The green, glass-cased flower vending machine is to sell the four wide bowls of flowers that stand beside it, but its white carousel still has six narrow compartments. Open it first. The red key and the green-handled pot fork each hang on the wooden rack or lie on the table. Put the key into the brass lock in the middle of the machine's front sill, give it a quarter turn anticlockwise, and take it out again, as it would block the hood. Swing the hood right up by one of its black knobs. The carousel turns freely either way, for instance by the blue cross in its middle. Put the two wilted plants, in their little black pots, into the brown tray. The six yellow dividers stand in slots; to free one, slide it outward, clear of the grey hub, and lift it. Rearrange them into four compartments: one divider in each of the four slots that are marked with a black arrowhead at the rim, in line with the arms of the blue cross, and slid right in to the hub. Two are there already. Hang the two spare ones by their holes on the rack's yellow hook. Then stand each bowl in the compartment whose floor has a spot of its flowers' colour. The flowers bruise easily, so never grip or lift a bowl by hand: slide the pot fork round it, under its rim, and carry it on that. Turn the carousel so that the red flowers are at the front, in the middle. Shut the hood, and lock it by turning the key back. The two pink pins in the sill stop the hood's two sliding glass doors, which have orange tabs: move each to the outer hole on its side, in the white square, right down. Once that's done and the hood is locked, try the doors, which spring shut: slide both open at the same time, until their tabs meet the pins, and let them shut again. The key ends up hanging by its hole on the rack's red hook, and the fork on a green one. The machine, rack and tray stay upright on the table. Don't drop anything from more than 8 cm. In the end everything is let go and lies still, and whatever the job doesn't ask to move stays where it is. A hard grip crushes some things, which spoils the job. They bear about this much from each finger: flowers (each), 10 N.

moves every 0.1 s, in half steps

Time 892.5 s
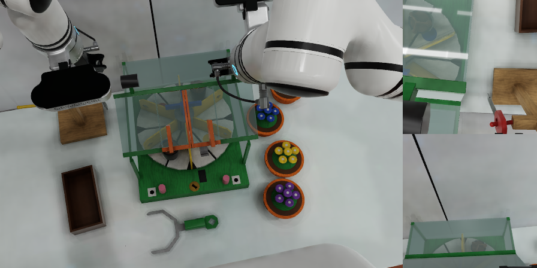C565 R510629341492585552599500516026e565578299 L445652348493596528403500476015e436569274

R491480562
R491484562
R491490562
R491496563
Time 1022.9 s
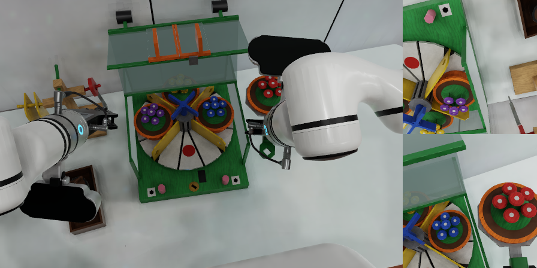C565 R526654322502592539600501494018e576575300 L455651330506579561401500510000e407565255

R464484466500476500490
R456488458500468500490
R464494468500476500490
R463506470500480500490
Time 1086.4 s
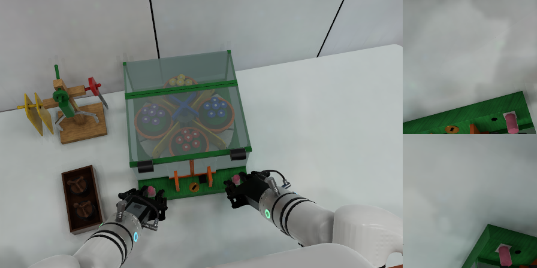C565 R514680308467580550416500445024e594612265 L476680303517578560404500527024e414605233

R442470492489498492500 L557470510496502501500
R447488499495498497500 L548490514
R458508504 L537510518
R477522512 L519524518
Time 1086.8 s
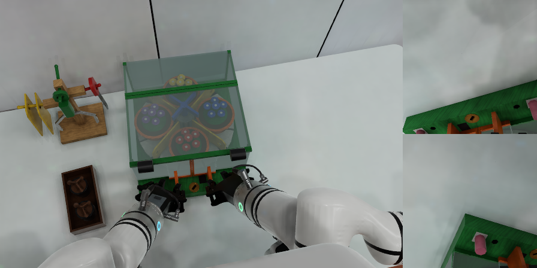C565 R505680309469583546417500445024e584613270 L484680306516579559404500527024e420607239

R480526516e482492519 L516526520
R503514515e504488519 L496516511
R524500511 L479502502
R537498510 L464500497
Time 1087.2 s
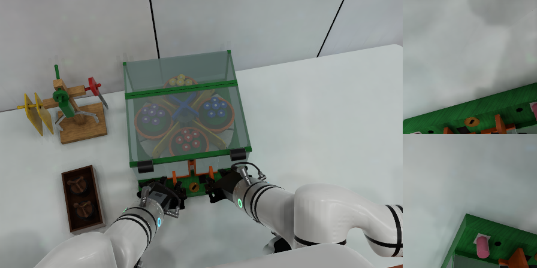C565 R506682311468583546417499444025e585611272 L483682307518579559404501528024e420607239

R539502508 L460502496
R525502507 L472502496
R521502506 L476502497
R523500505 L476502497
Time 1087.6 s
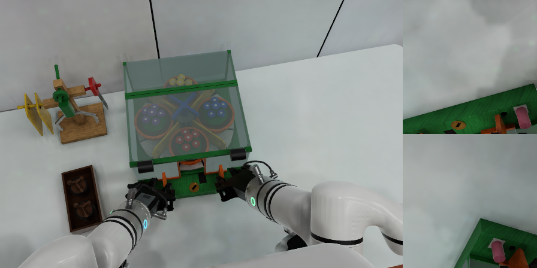C565 R511682311468583546417499444025e590610272 L478682306518579559404501528024e416605237

R523500505 L476502497
R517500506 L482502498
R515502505 L484502499
R515502505 L482502498
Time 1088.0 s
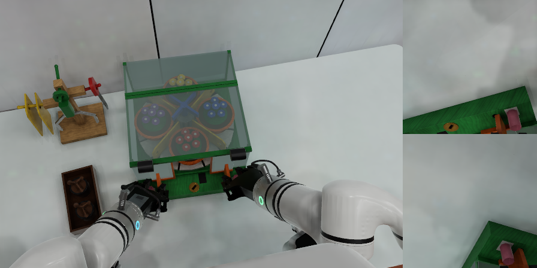C565 R513682312468583546417499444025e593609271 L476682306518579559404501528024e414603236

R513500505 L484502499
R515500505 L484502499
R517500506 L484502499
R513500505 L486502499
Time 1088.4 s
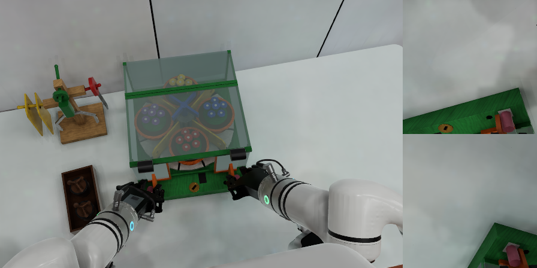C565 R515682312468583546417499444025e595608271 L474682306518579559404501528025e412602235

R507500504 L490502500
R505502503 L494502501
R505502503 L494502501
R505500503 L494502501
R505500503 L494502501
R505502503 L494502501
R504502503 L494502501
R504500503 L494502501
R504500503 L494502501
R504502503 L496502499
R504500503 L496502499
L496502499
L496502499
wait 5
R488500500 L512500502
R474500499 L525500505
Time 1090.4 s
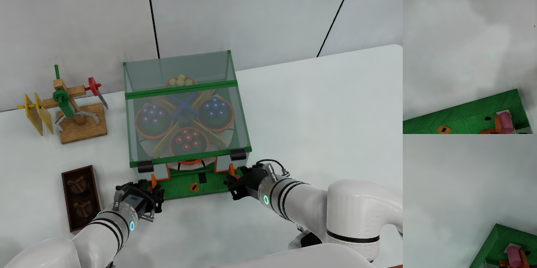C565 R515683312469583546417500445026e593609271 L473683306516579559404499528025e413603236

R460498496 L540500506
R449494491 L552496507
R449494491 L556492506501502494500
R451494492 L554492505501502494500
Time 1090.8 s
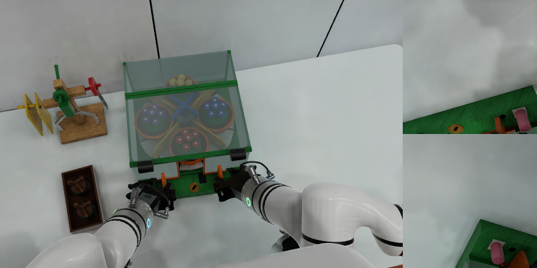C565 R509683311470583547416501445026e587611272 L479683307515579559404498527025e418606239

R457494493 L550492504501504494500
R461492492 L544492503501504494500
R479476485 L528478492
R492460478e501488516 L517462479
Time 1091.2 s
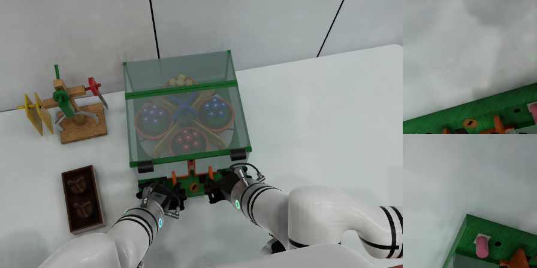C565 R506680310470583547416501445026e583611273 L483681306516579559404499528025e420607240

R508452479e514482519 L501452474501502496504
R518450481 L487450475
R527446487500498502512 L478446477501502496511
R537446491498498502512 L468446479501502496510
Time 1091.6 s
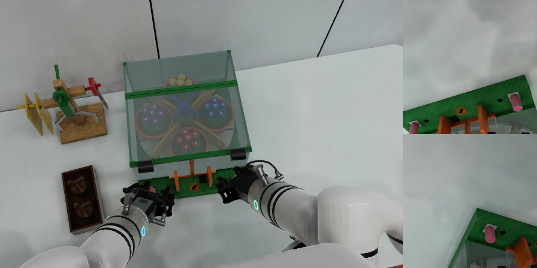C565 R512670308470583547416501445032e588608275 L477671301515579559404499527034e414602238

R538450494498498502516 L467448483501502496513
R536454493500498502510 L469450483501502496509
R516472491499498504505 L488470489501504496505
R498492491 L507488495e489484504
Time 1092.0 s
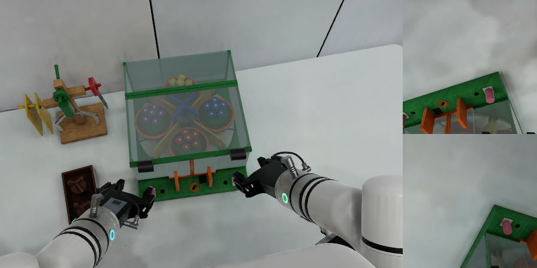C565 R520663308471583548416502446045e595604277 L469665299515579559404498527044e407596235

R488498491 L519494496499504494500e498494508
R486496491 L523492499501504494500
R486496491 L521492498
R486496491 L521494498
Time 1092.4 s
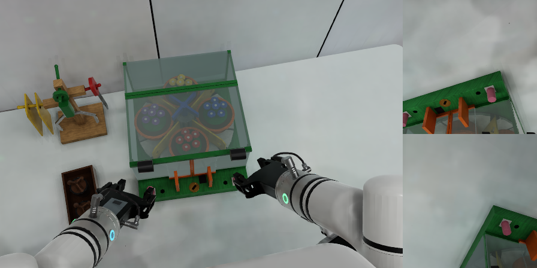C565 R519663307470583547416501445045e595604276 L470664299516579559404499527044e406595235

R489498494 L515496497
R493498496 L511498498
R496500497 L506500499
hold
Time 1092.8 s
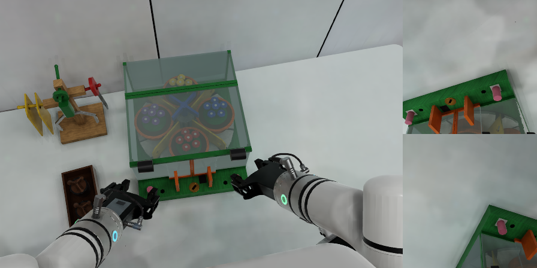C565 R518663307469583547417500445045e595604276 L472664299518579559404500528044e406595235

hold
hold
hold
hold
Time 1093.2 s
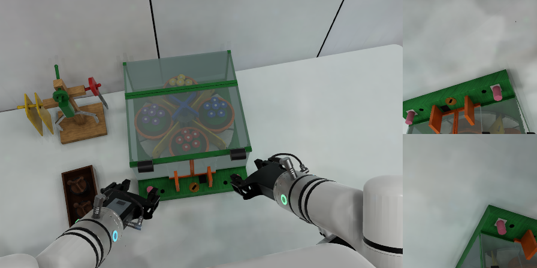C565 R518663307469583547417500445045e595604276 L472664299518579559404500528044e406595235

hold
hold
hold
hold
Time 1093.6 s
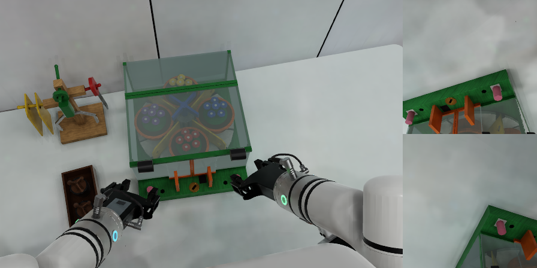C565 R518663307469583546417500445045e595604276 L472664299518579559404500528044e406595235

hold
hold
hold
hold
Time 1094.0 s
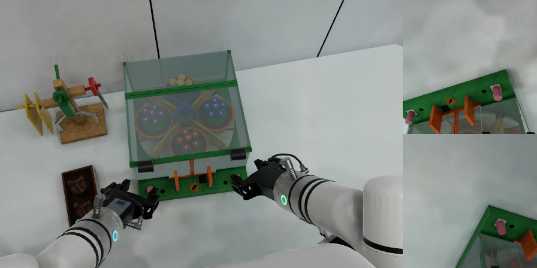C565 R518663307469583547417500445045e595604276 L472664299518579559404500528044e406595235

done
